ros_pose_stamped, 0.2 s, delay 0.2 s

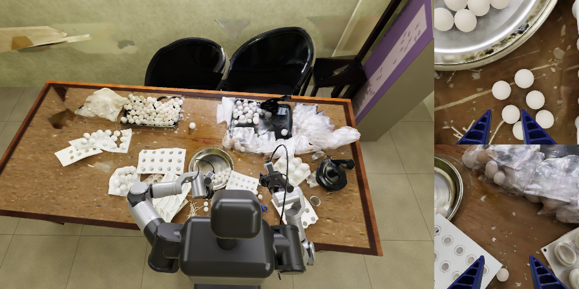R 404 -219 194, 72 24 -65, 35 -94 5, 46. L 307 106 82, 16 -11 -98, -44 -90 3, 31. Camera -90 9 1426, 48 3 -88, 1 -100 -2
right_pose: {position: {x: 0.4045, y: -0.2187, z: 0.1937}, orientation: {x: -0.892, y: -0.171, z: -0.415, w: 0.054}}
right_gripper: {position: 0.0465}
left_pose: {position: {x: 0.3071, y: 0.1064, z: 0.0817}, orientation: {x: 0.970, y: -0.225, z: 0.089, w: 0.037}}
left_gripper: {position: 0.0306}

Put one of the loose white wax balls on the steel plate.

right_pose: {position: {x: 0.3916, y: -0.2232, z: 0.1789}, orientation: {x: -0.895, y: -0.201, z: -0.393, w: 0.059}}
right_gripper: {position: 0.0359}
left_pose: {position: {x: 0.3020, y: 0.1270, z: 0.0894}, orientation: {x: 0.961, y: -0.241, z: 0.126, w: 0.053}}
left_gripper: {position: 0.0303}
